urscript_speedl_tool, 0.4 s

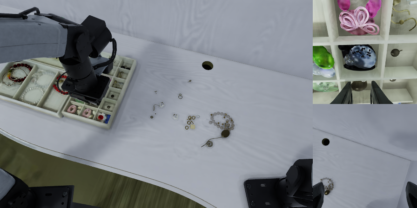R 372 261 327, -1 89 46, 100 -2 5, 98. L -157 541 288, 0 100 -1, 96 0 -28, 24. Camera 567, 3 89 46, 100 -3 0

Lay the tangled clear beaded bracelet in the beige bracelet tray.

speedl(in_tool([0.000, 0.000, 0.000, 0.00, 0.00, 0.00]), a=5) # right
rq_move(0) # right
speedl(in_tool([0.002, 0.035, -0.100, 0.00, 0.05, -0.01]), a=5) # left
rq_move(166) # left
